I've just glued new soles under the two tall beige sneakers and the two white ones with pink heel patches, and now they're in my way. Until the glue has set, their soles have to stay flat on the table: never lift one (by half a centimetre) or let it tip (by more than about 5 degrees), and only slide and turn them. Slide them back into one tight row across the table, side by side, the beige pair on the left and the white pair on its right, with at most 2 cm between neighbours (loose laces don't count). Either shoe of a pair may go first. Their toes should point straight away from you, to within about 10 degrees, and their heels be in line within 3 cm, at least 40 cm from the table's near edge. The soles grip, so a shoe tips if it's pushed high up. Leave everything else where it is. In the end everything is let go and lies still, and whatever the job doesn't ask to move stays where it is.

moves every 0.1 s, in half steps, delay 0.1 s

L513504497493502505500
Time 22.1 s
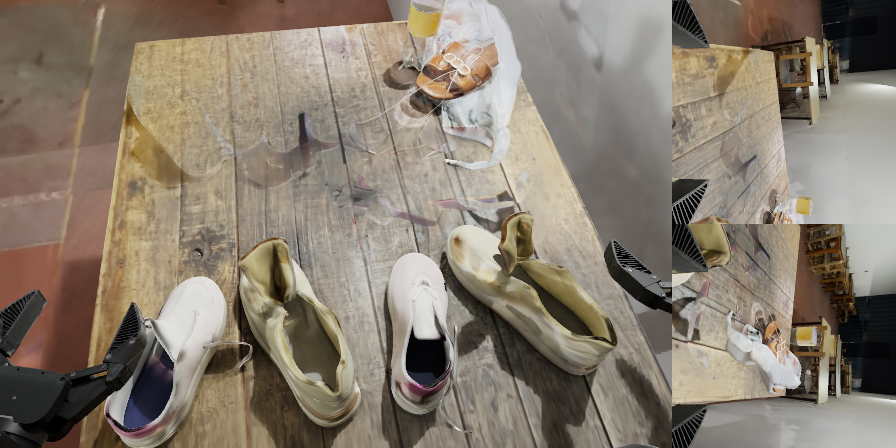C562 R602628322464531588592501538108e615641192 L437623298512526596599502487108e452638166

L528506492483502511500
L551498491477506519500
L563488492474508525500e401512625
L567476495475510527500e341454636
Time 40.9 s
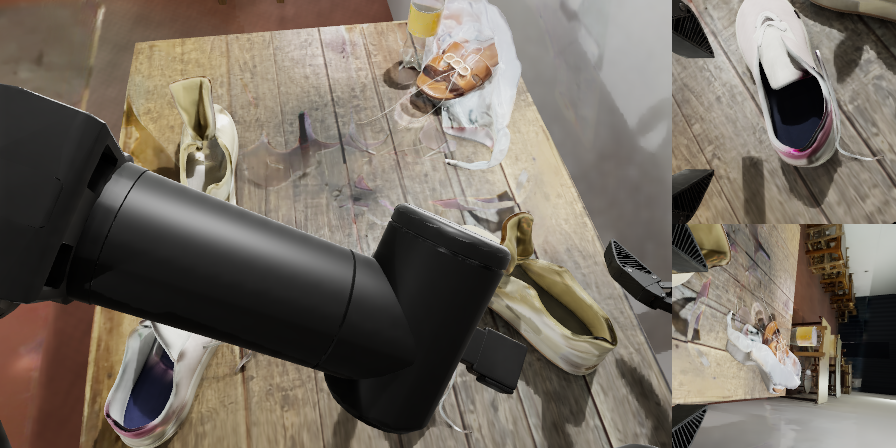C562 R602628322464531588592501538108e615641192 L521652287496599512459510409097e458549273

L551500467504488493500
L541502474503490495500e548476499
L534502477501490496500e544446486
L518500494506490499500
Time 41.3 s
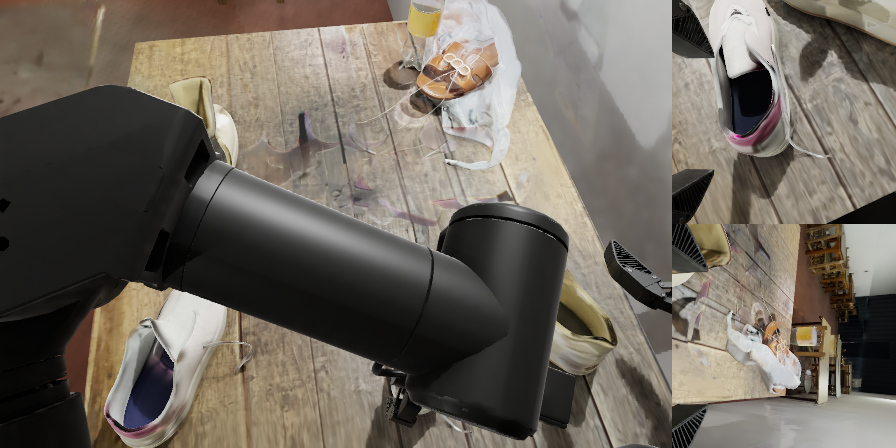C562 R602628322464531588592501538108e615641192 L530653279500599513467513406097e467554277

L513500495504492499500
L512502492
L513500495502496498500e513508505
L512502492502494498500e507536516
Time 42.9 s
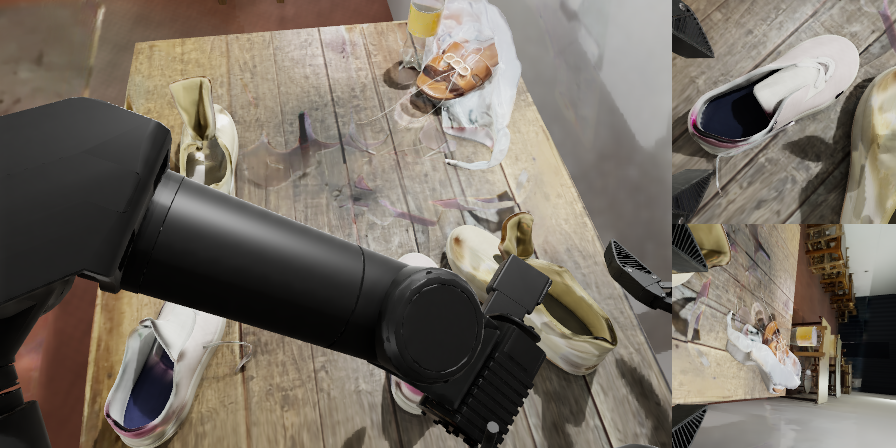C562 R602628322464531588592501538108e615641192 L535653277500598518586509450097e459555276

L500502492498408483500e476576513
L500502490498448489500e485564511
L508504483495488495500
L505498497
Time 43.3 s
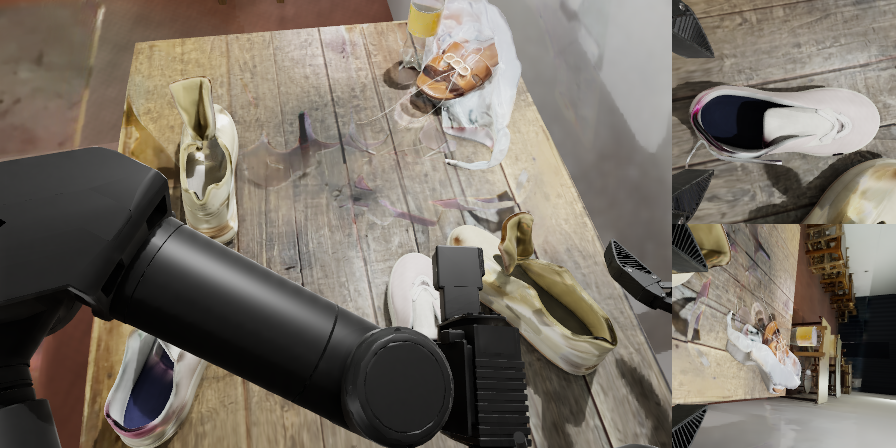C562 R602628322464531588592501538108e615641192 L535653276500598517600501496097e454565278

hold
hold
hold
L503526503
L505550503500498500500
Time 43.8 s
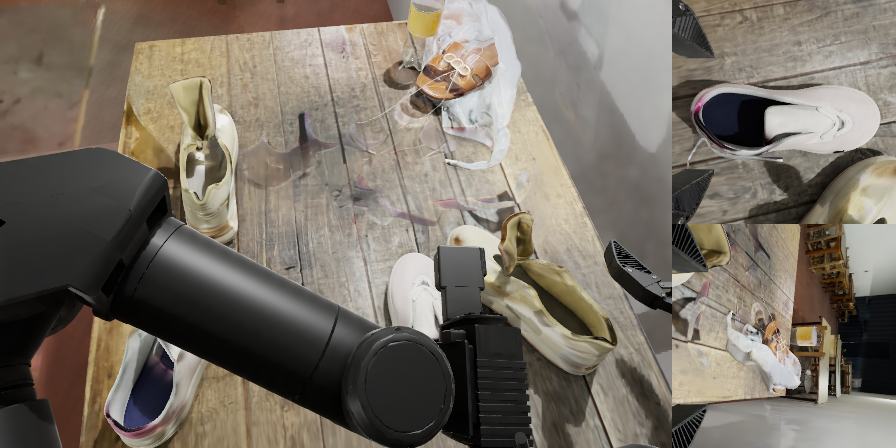C562 R602628322464531588592501538108e615641192 L536653276500598517600500496097e455565278

L500544500e502556509
L498536500e495558505
L502538498
L500536500
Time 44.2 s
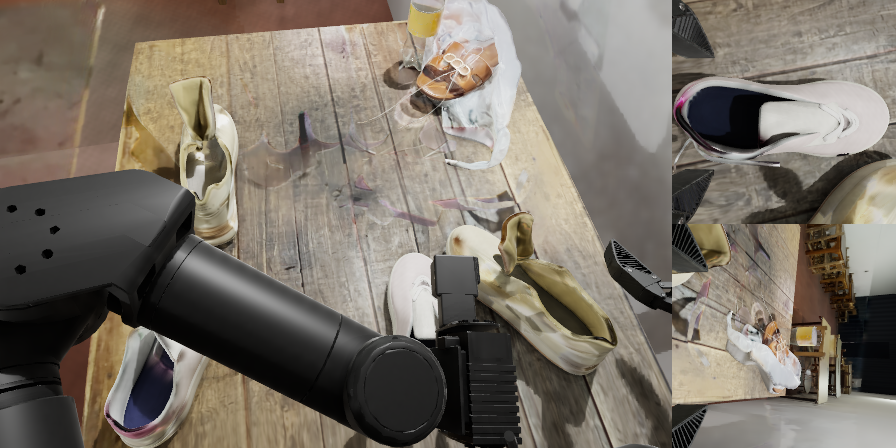C562 R602628322464531588592501538108e615641192 L536661277501598518600500496097e455574279

L498530500
L500524500e498528500
L500520500e498528500
L500518498
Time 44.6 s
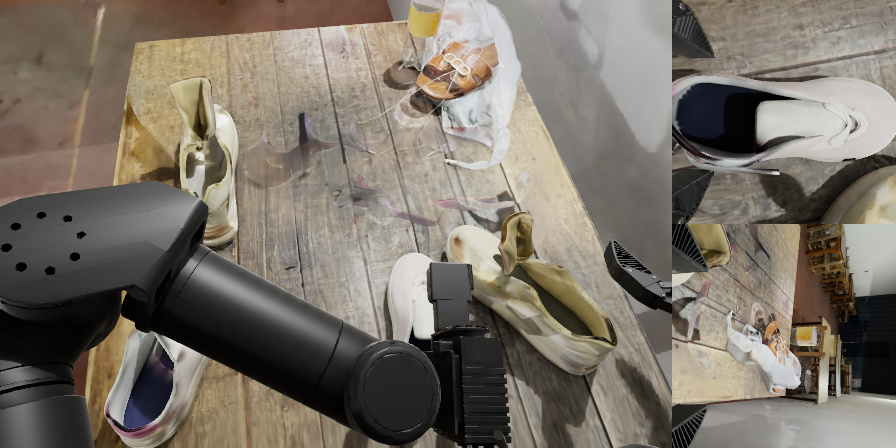C562 R602628322464531588592501538108e615641192 L536667277500598518600500496097e456578280

L500516502
L498518502
L498518500
L500510498
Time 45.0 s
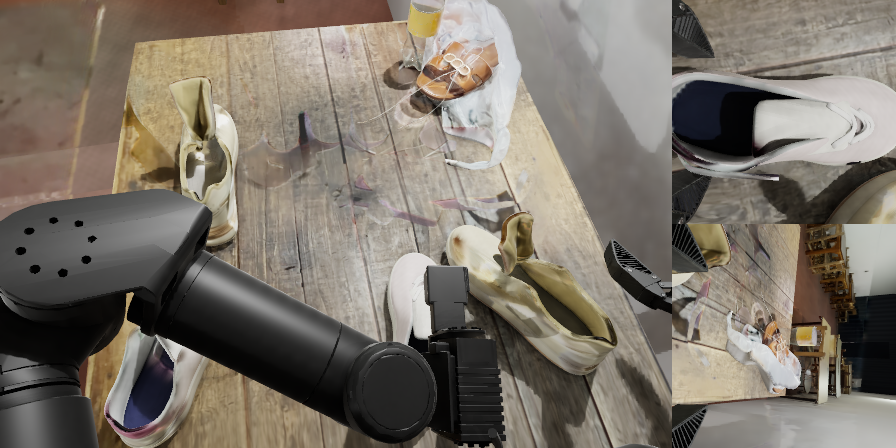C562 R602628322464531588592501538108e615641192 L536670277500599517600500497097e456581280

L500504498
hold
hold
hold
L500502502500500500467
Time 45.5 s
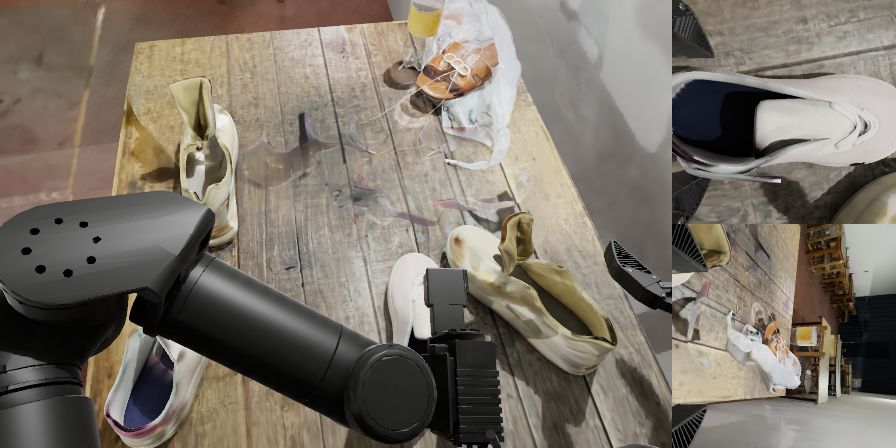C562 R602628322464531588592501538108e615641192 L536670277500599517600500497097e456581280

L500502500500500500467
L500500500500500500472
L500502500500500500484
L500502500500500500484
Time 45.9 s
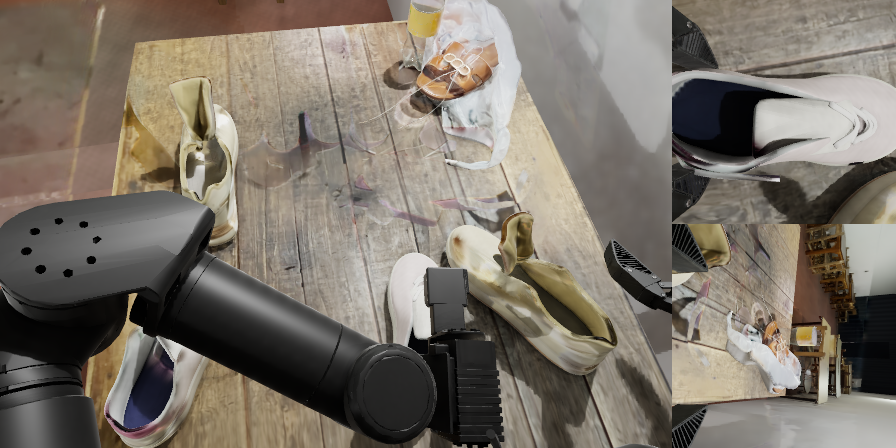C562 R602628322464531588592501538108e615641192 L536670277501598517600500497081e456581280

L498502500500500500484
L498496500
L498488500
L500490500
L500494500
L502496502
L502496500
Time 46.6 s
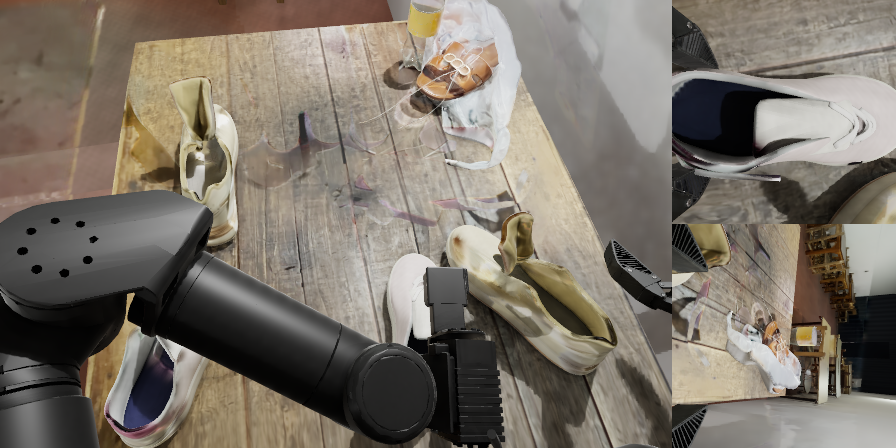C562 R602628322464531588592501538108e615641192 L536669277500599517600500497080e456581279

L502496500
L502496502
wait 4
L494500507
L491500512
L482500523500496500490
L476500531
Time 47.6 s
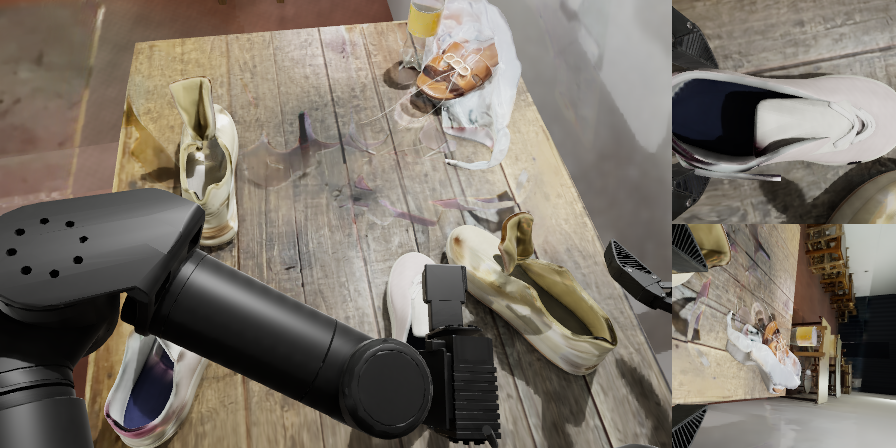C562 R602628322464531588592501538108e615641192 L535669278501599517600500496080e454580279

L471500538502494500490
L468502542502494500490
L465502543500494502490
L465502545500494502490
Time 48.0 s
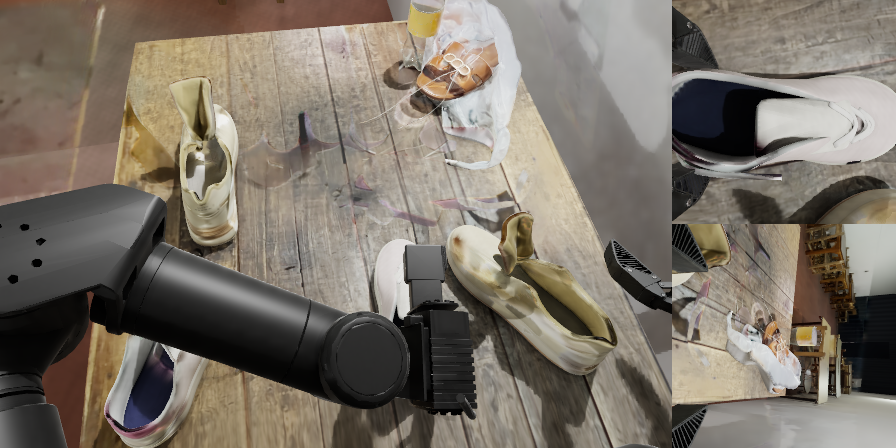C562 R602628322464531588592501538108e615641192 L530669285501598517600499498080e449578277

L465502545502492500490
L465502543502492500490
L463502543500494502490
L465502543
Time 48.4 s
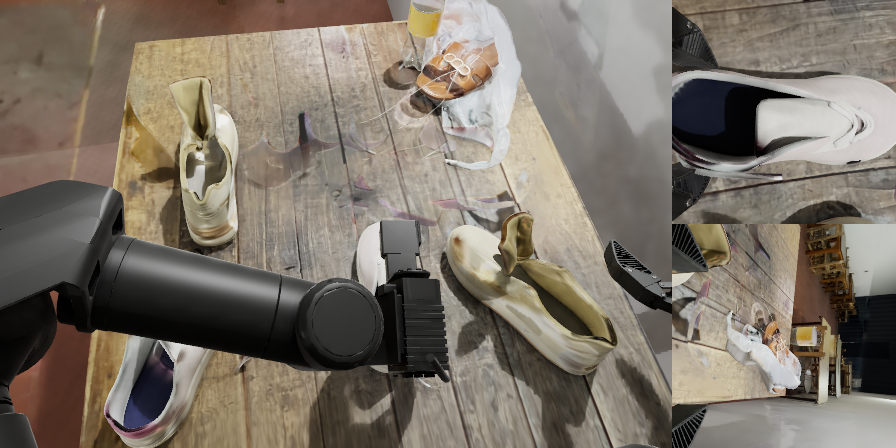C562 R602628322464531588592501538108e615641192 L525669292501598518600499501080e444577275

L465502545500494502490e476506488
L463504545500492502490e478508489
L465504543500492500490
L468502542500494500490
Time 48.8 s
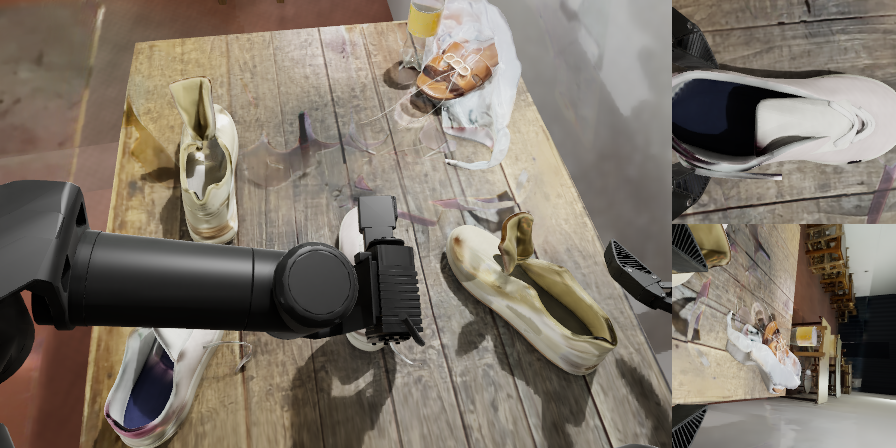C562 R602628322464531588592501538108e615641192 L518669300499599517600500504080e440577273

L465500543502494500490
L465502545502494500490
L463502543500494502490
L463502545500494502490
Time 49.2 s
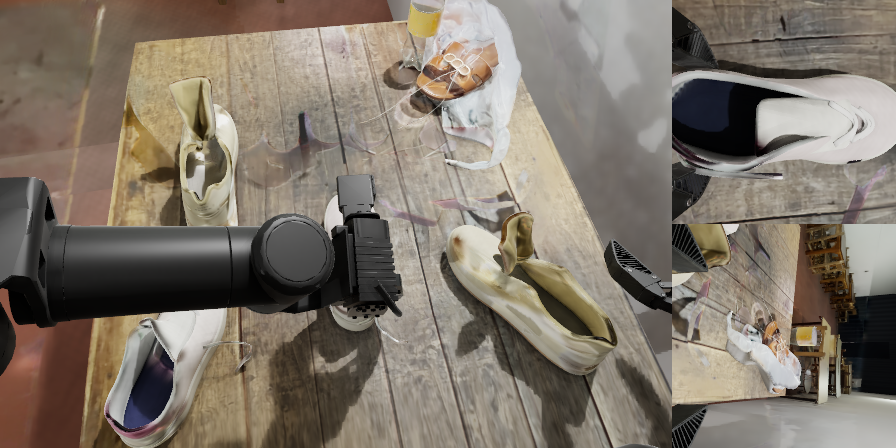C562 R602628322464531588592501538108e615641192 L513669308499599517600499507080e437576271

L463502545500492500490e487512493
L463502543502492500490e487514493
L465502543500494500490
L466502541500496500490
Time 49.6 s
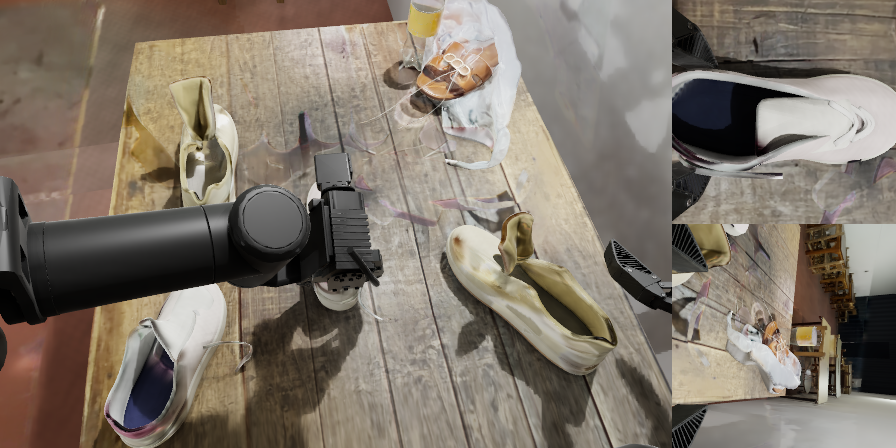C562 R602628322464531588592501538108e615641192 L506669316499599517600500510080e435577270

L465500545502494500490
L463500543502492502490
L463502543500494502490e498512500
L465502543500494502490e500516500
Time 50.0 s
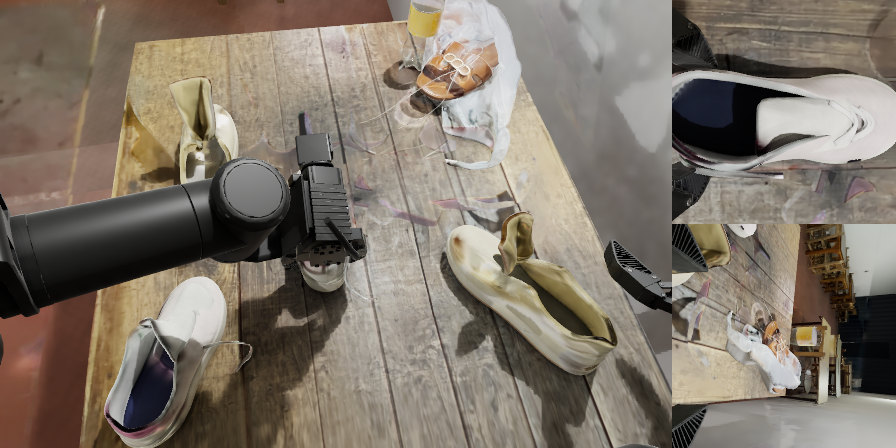C562 R602628322464531588592501538108e615641192 L501668323498598518599499512080e434577270

L467502544500494500490
L465502543500494500490
L468502542500494500490
L468502542500494500490
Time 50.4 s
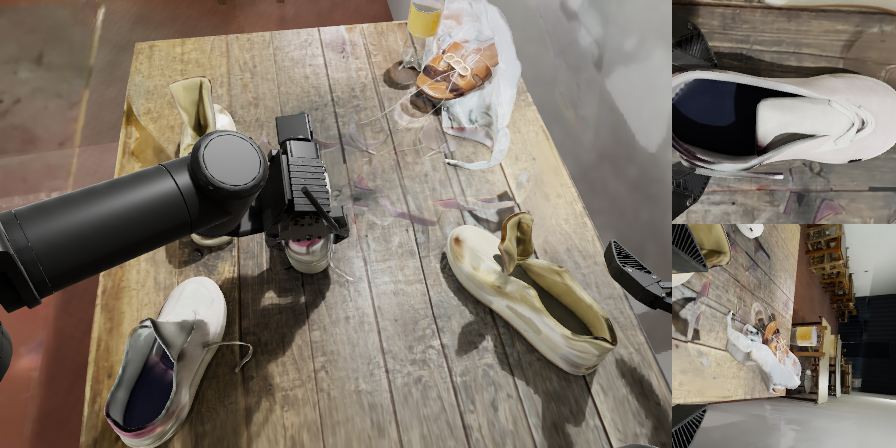C562 R602628322464531588592501538108e615641192 L494668332498599517599500515080e435579270

L468502542
L466502541500494502490e509514506
L466502541502494502490e509518506
L471504538500494500490
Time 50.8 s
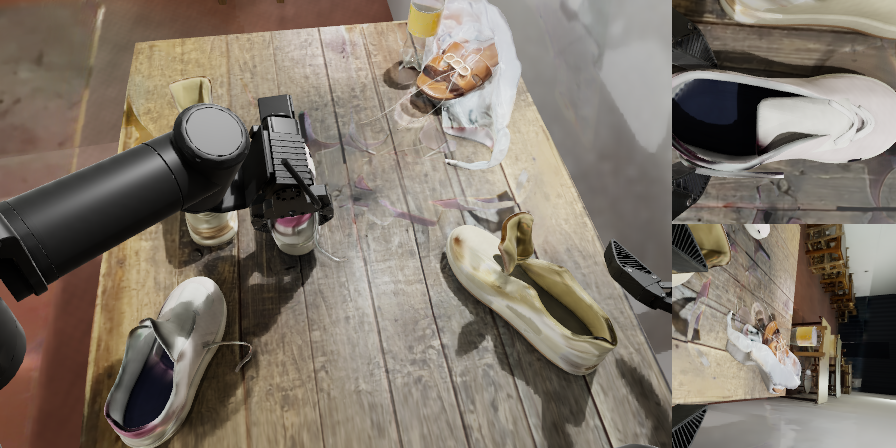C562 R602628322464531588592501538108e615641192 L488668340497599517598500518080e437579271

L482502525
L482502523
L483502521500496500490
L481502522
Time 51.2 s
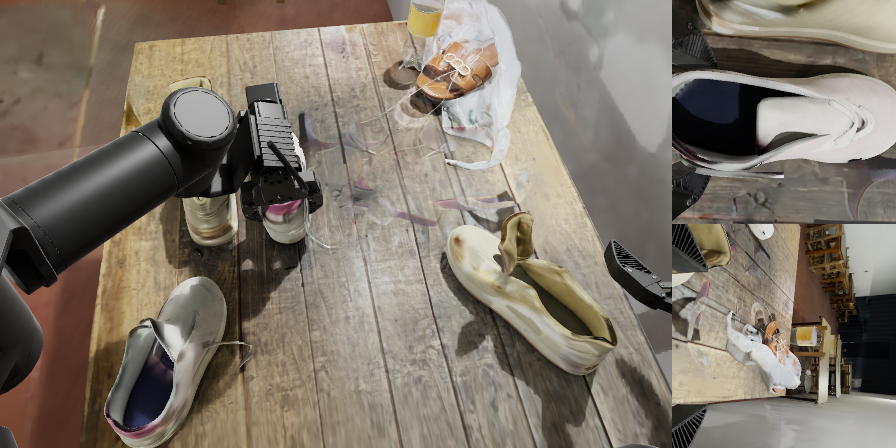C562 R602628322464531588592501538108e615641192 L484668345497599517598500520079e439581273

L486504517
L489504514
L487504511e506516501
L487504511e504516501
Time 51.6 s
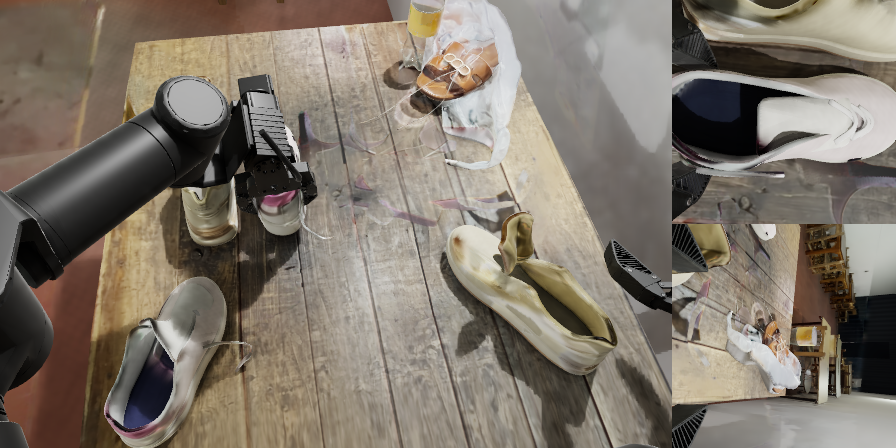C562 R602628322464531588592501538108e615641192 L482668349497599517598500521079e441581274

L491504512500496500490
L489504514
L491502510
L495502505
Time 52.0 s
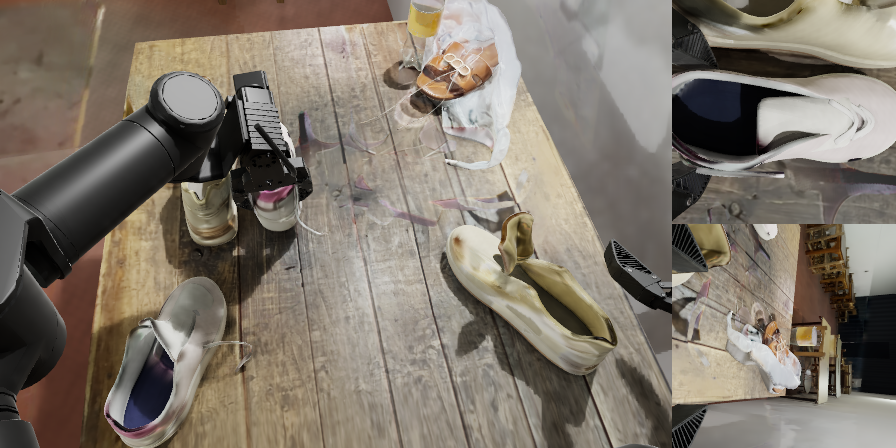C562 R602628322464531588592501538108e615641192 L480668350497599517598500522079e442583274

L498502502
L498502502
L498502502
L498504502
L498504502
L498502500
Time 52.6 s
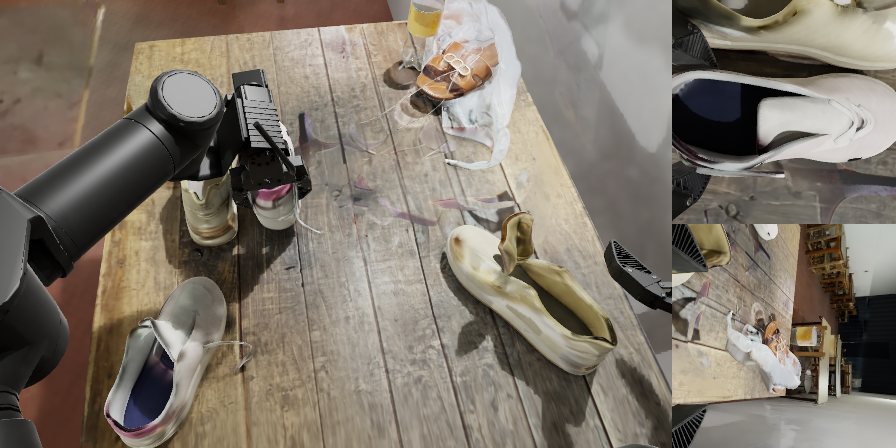C562 R602628322464531588592501538108e615641192 L480668351496598517597500522079e442583274

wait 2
L498506500
L498510500
L498508500500500500514
L498504500500498500508
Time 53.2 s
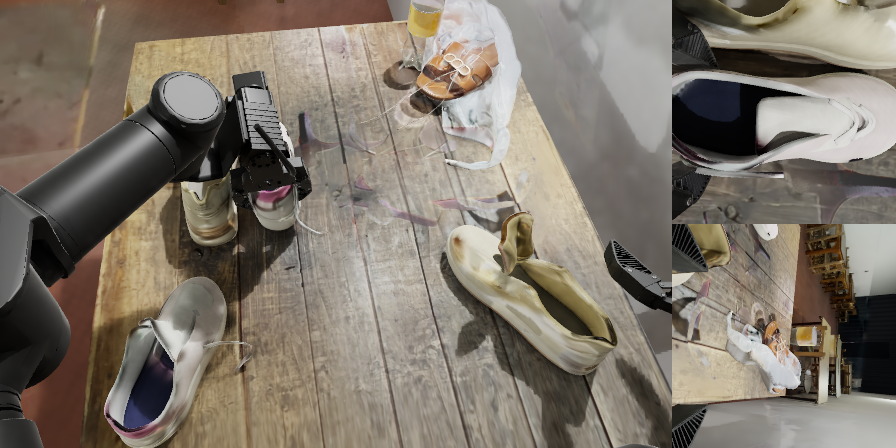C562 R602628322464531588592501538108e615641192 L480669351496598517598500522079e442583274

L500502500500498500505
hold
hold
hold
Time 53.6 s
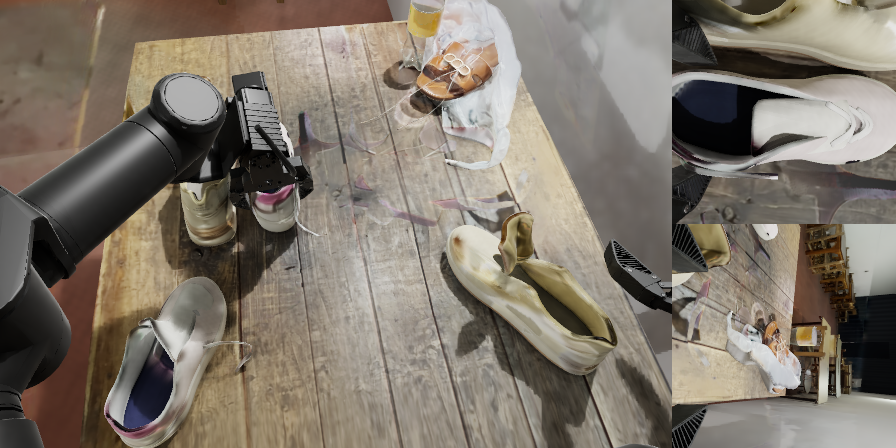C562 R602628322464531588592501538108e615641192 L479669351496598517597500523086e442583274

hold
L504490484
L507478469
L512456449500504498500
L513442435502506498500
L506430428504512499500
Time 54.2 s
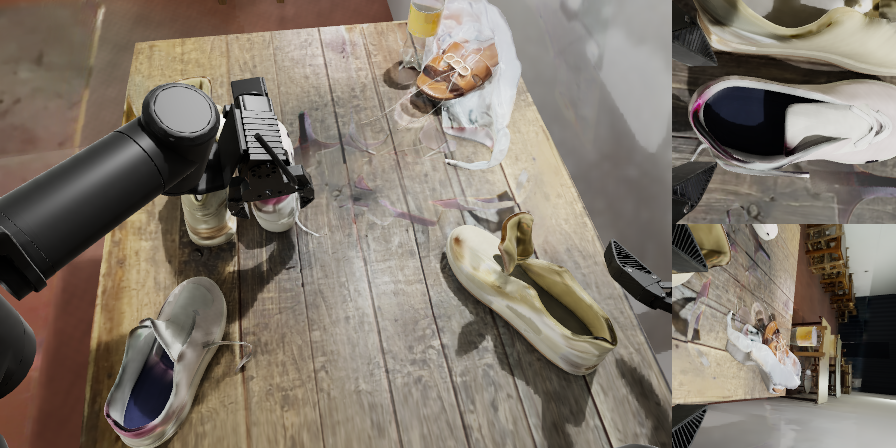C562 R602628322464531588592501538108e615641192 L480664343496599517597501522086e435581270

L503424425506518499500
L484422427508518500516
L471424428506516499516
L461444436506514499513
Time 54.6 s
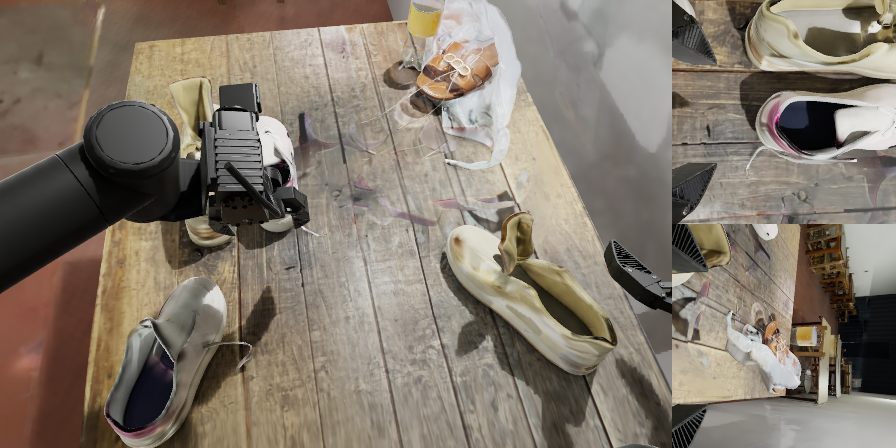C562 R602628322464531588592501538108e615641192 L478651328497598520599500512092e422575259

L462462444506512499506
L461474448504510501500e461476440
L464484444504510501500e463480438
L462492440506512501500
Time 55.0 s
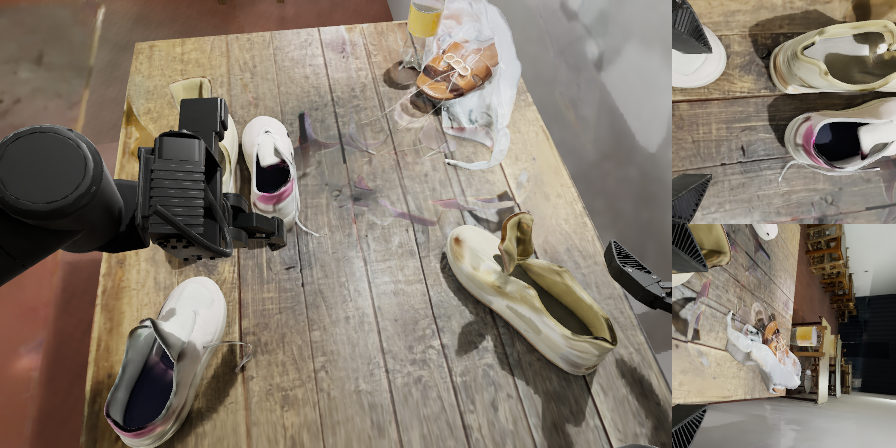C562 R602628322464531588592501538108e615641192 L470644316499597524600500504102e412572246

L463498436504512499500
L467500437504510499500
L467504437504510499500
L470506436504510499500
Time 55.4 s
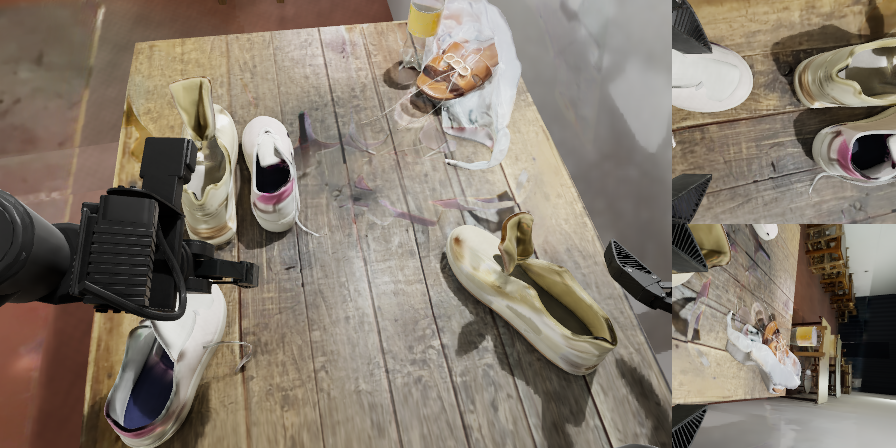C562 R602628322464531588592501538108e615641192 L463644304501596526600500497102e405573232

L467506437504510501500
L470506436504510501500
L469504438504508499500
L467504437504508499500
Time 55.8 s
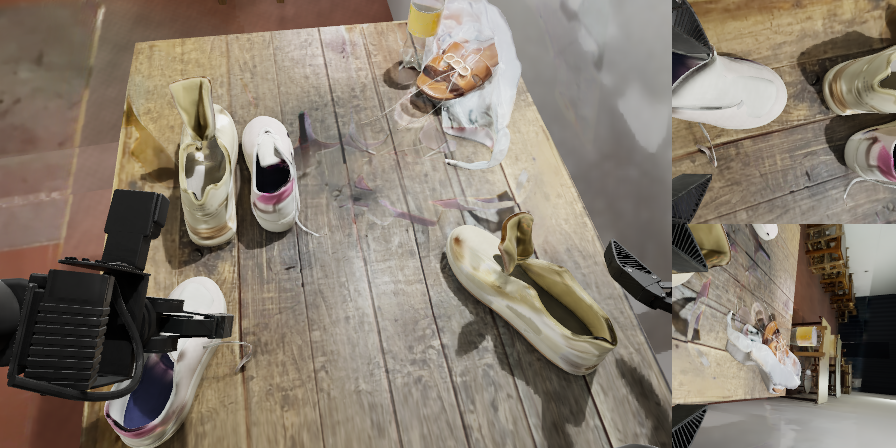C562 R602628322464531588592501538108e615641192 L456645291503596529599500490102e401576216

L467504439504510499500
L469504439504510499500
L466506441504508499500
L468506443504508499500
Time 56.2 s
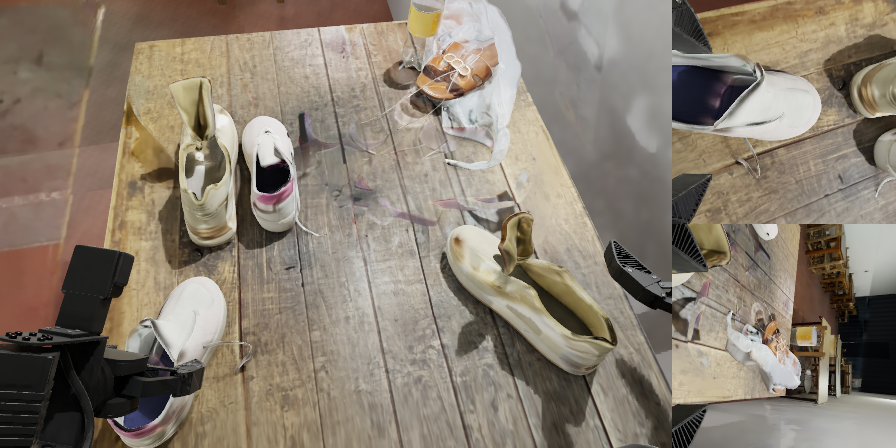C562 R602628322464531588592501538108e615641192 L450647278506595531599500483102e401580199

L470506450502508500500
L477502464502506500500
L484504472
L487506476504504501500
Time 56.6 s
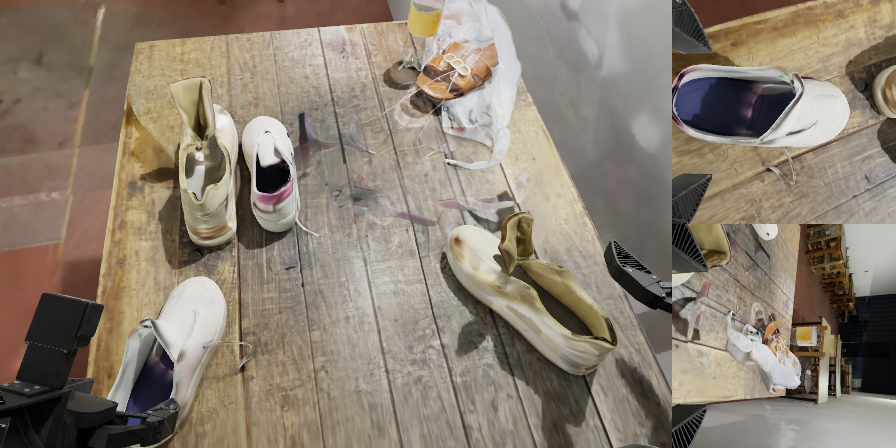C562 R602628322464531588592501538108e615641192 L444649269507595531598500478102e403584186

L488508479
L489506483
L493504486500502498500
L495504487
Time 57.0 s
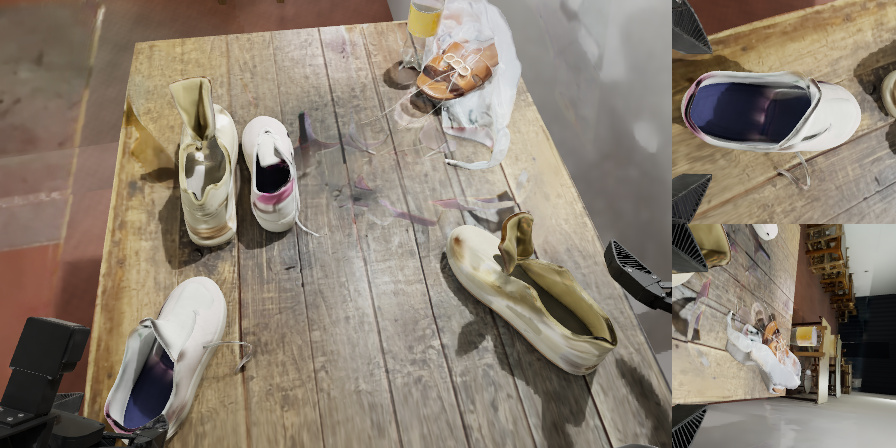C562 R602628322464531588592501538108e615641192 L442650265508594533597500477102e405587180

L494504488502502500500
L494506488
L494504488500504500500
L497502493
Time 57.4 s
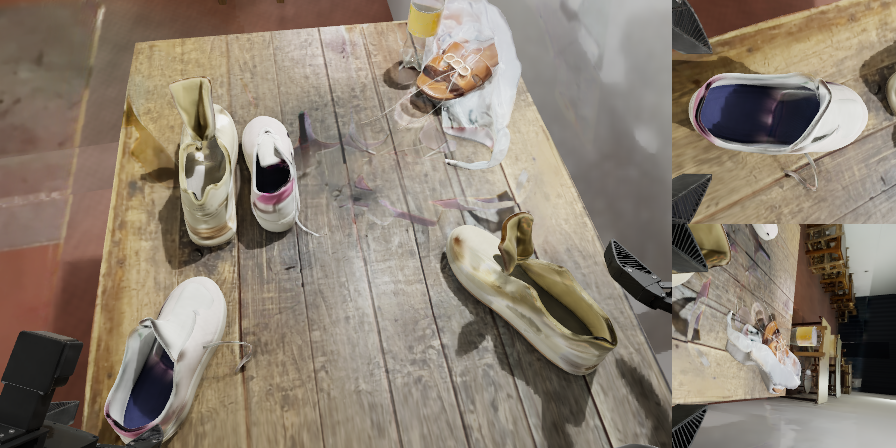C562 R602628322464531588592501538108e615641192 L441651262508594533597500475102e407589177

Le501494494
Le501492494
hold
hold
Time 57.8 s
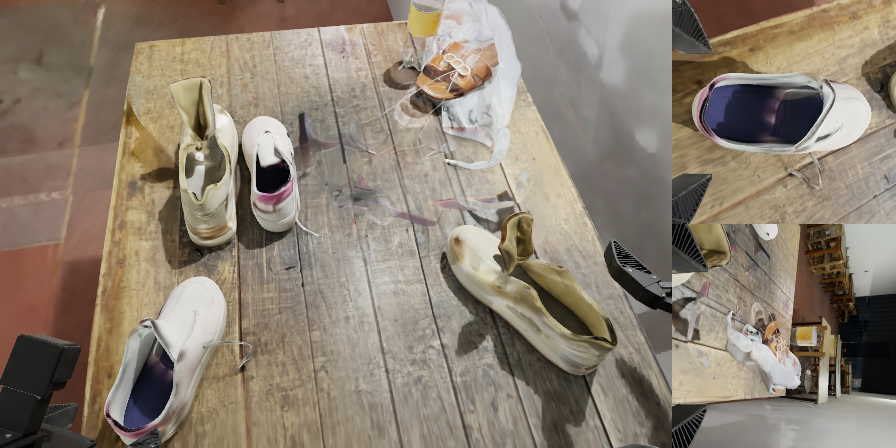C562 R602628322464531588592501538108e615641192 L440651262509594533597500475102e407589176

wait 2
L500526502
L497550505
L502540498
L504534499
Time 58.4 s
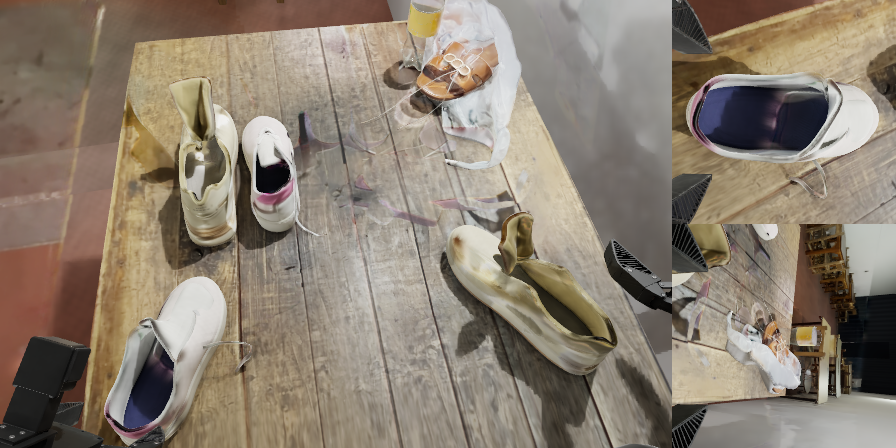C562 R602628322464531588592501538108e615641192 L440657262508594533597501474102e408591176

L503534503e502492492
L506536499e501486494
L503530497
L503524497
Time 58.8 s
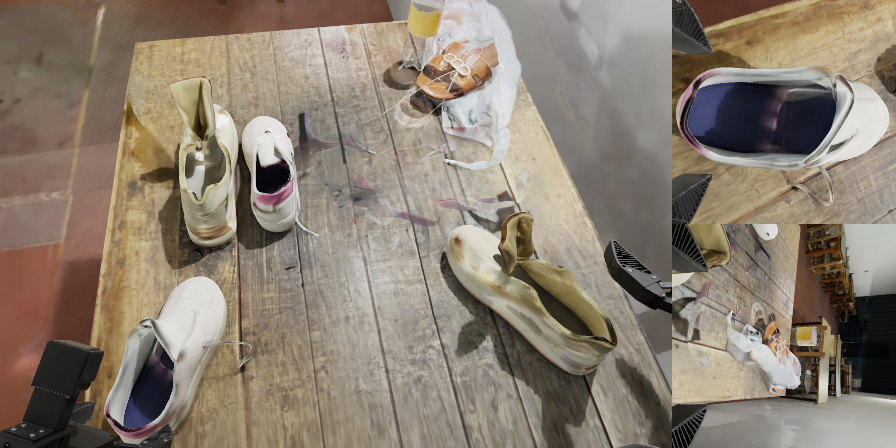C562 R602628322464531588592501538108e615641192 L440663264508594534597501475102e408590175

L502520498
L504518499
L504516499
L502516498
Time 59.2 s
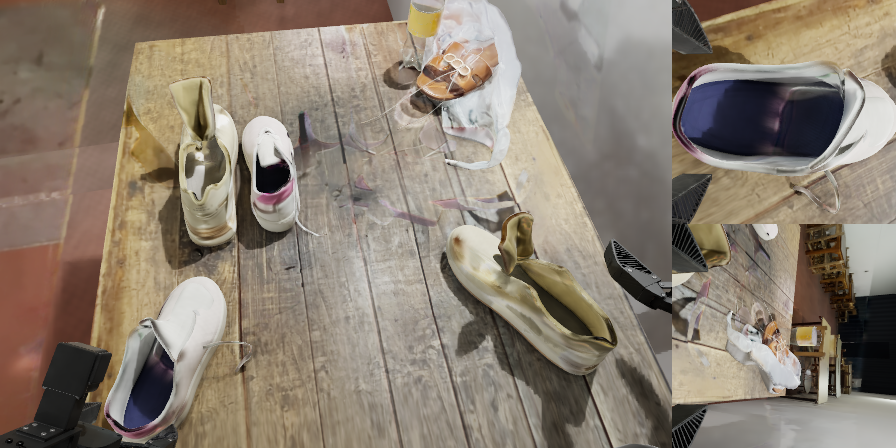C562 R602628322464531588592501538108e615641192 L440667264508594534597501475102e408590175

L502516498e498486500
L502512498e498484500
L501506496
hold
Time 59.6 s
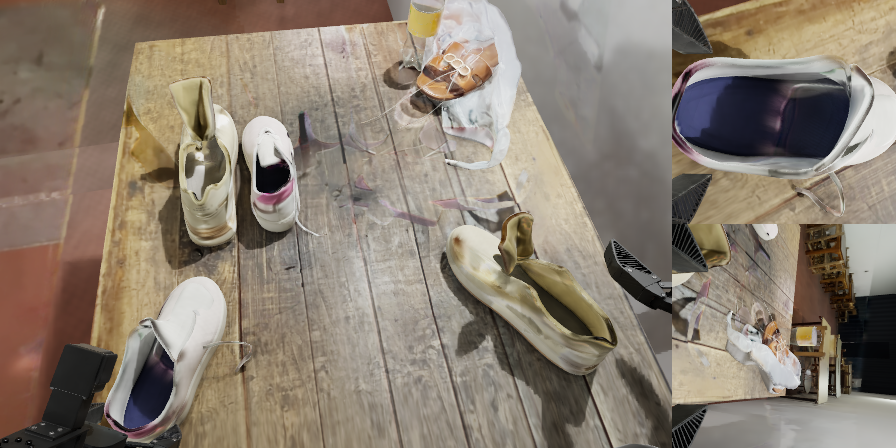C562 R602628322464531588592501538108e615641192 L440669264509594533597500474102e408589175

hold
hold
L500500500500500500462
L500500500500500500462
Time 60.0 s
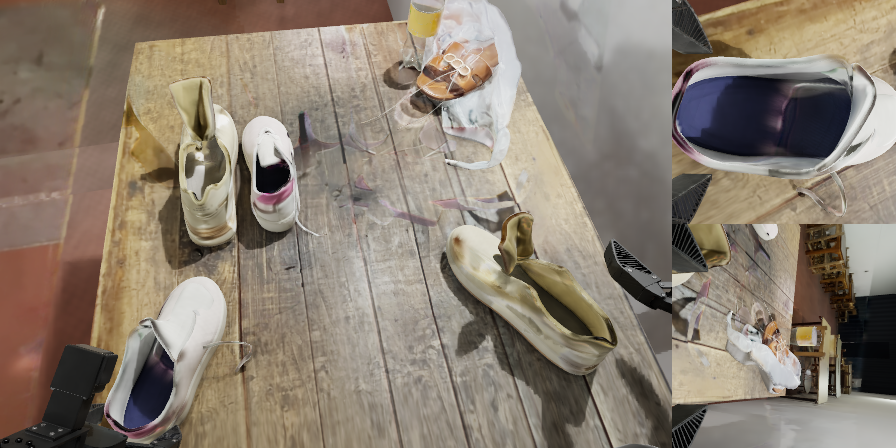C562 R602628322464531588592501538108e615641192 L440669264509594533597500474100e408589175

L500500500500500500466
L500500500500500500482
L500500500500500500484
L500500500500500500484
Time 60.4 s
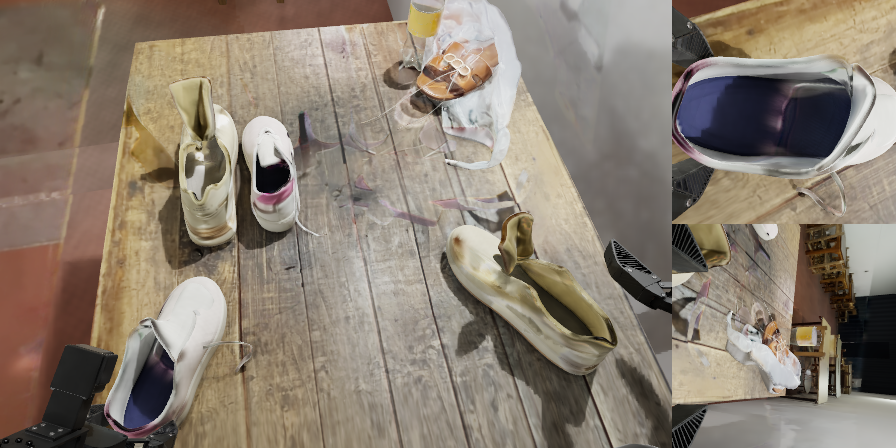C562 R602628322464531588592501538108e615641192 L440669264509594533597500474080e408589175

L500500500500500500484
L500494500
L500488500
L500490500
L500496502
hold
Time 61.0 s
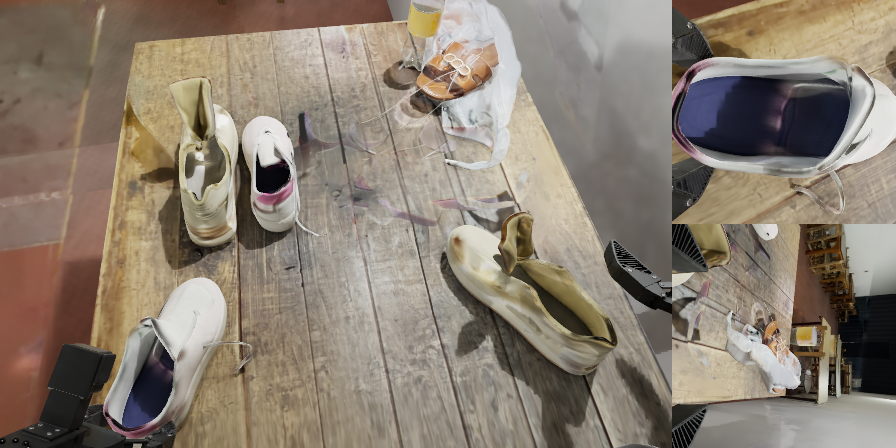C562 R602628322464531588592501538108e615641192 L440668263509594533597500474080e407588176

hold
R499504496493500496493 L505498503498502500490
R498508489483498492493 L513498507496502501490
R499504485477496484494e569492565 L524498512496502501490
R504506482474496480500e578490598 L533500516496502499490
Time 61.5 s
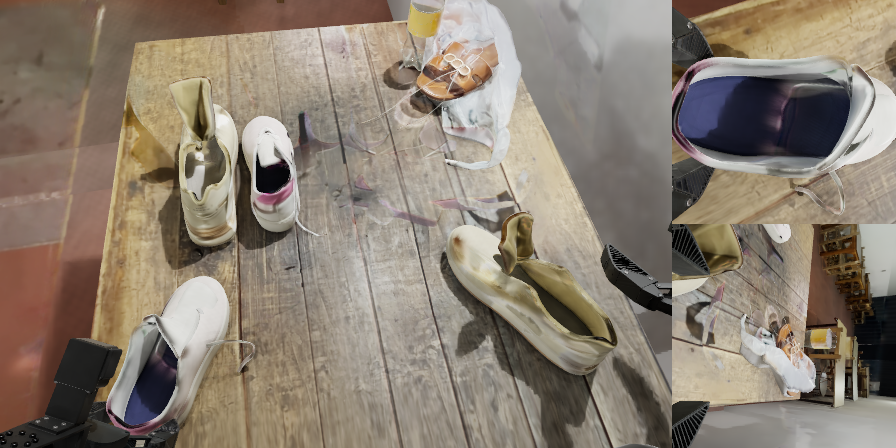C562 R601631320464541584592502539103e620640197 L442667264508595531596501473080e406587179

R508508481472496477500 L539502517496504499490
R508506483474496478500 L543504518
R510516476469494476500e632382551 L547504517498504500490
R507522469463492473500e639342536 L548504515498506500490
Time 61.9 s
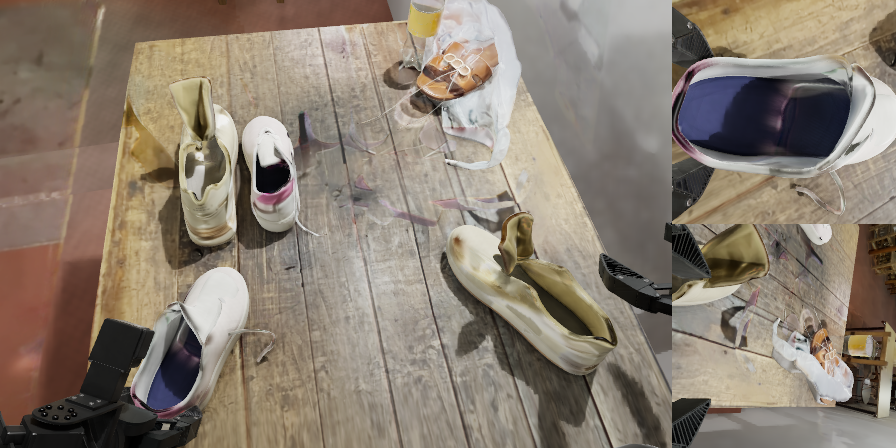C562 R600633317467558574591498542101e637632211 L449667269508595530596501472080e403585190

R499522461461490473500e628316532 L550502516498506498490
R492526455459488474500e599318541 L550502516
R489530448462486477500 L548502515496504499490
R490528446468486480500 L548502515
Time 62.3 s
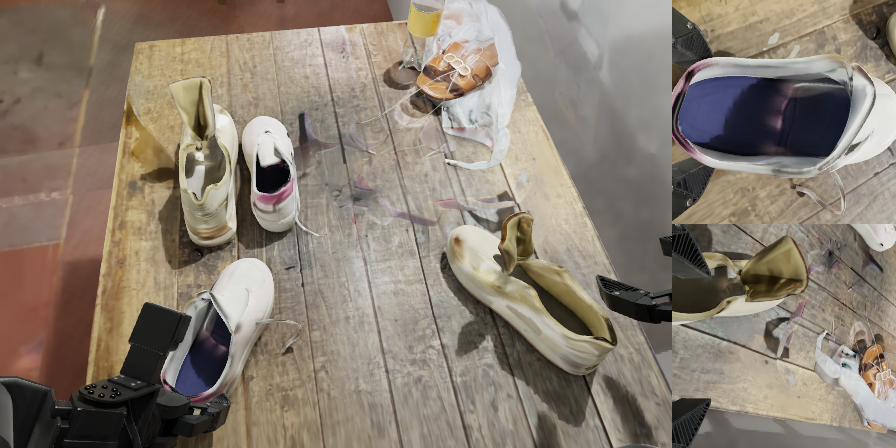C562 R599636309474579555587494549101e658603218 L458667273509595530595501469080e401583201

R491528440469482483500 L545502517
R491530434470480487500 L545502519
R497520460483488492500 L526502510
R496524464487488495500e503478507 L526504510
